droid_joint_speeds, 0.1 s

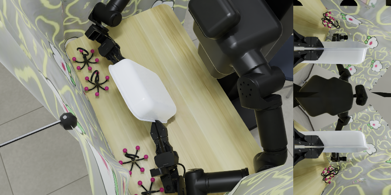R joints -14 -61 36 -96 -71 6 78, 339 -121 175, -17 98 9, 87 19 -45, 4. L joints -19 60 -39 -92 69 7 -81, 335 140 175, -19 -98 10, -87 21 45, 6. Camera 514 413 1316, -16 -32 -93, -90 45 0

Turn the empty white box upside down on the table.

[0.30, -0.25, 0.08, -0.17, -0.67, 0.66, -0.60, 1.00, 0.50, 0.22, 0.17, -0.24, 0.53, 0.80, 0.61, 1.00]
